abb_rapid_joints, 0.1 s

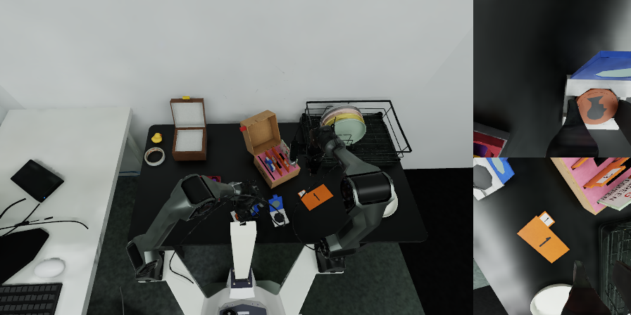R joints 7 94 -60 -7 55 -67, 312 -286 194, 8 -10 -99, 97 -23 10, 29. L joints -59 131 -72 2 41 3, 188 -9 18, -5 12 -99, -92 -39 0, 41. Camera -167 10 1078, 51 -2 -86, -5 -100 -1
T_ROB_R: MoveAbsJ [7.3,94.5,-60.4,-7.2,54.7,-66.8], vmax, fine, tool0;
T_ROB_R: g_MoveTo 29.1;
T_ROB_L: MoveAbsJ [-59.0,131.4,-72.5,2.2,41.4,3.2], vmax, fine, tool0;
T_ROB_L: g_MoveTo 40.8;

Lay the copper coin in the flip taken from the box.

T_ROB_R: g_MoveTo 29.9;
T_ROB_L: MoveAbsJ [-59.1,132.1,-74.2,2.1,42.7,2.8], vmax, fine, tool0;
T_ROB_L: g_MoveTo 35.9;
